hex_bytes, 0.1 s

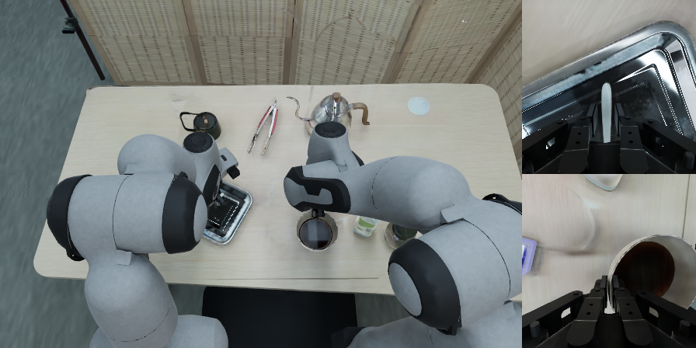R 154 1045 401, 1 97 -22, -1 -22 -97, 5. L -152 1115 477, 0 100 0, 60 0 -80, 22. Camera 1140, 0 89 45, 100 0 0

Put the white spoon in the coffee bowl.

800800800800800800FEA7FD80180D800800800BDD
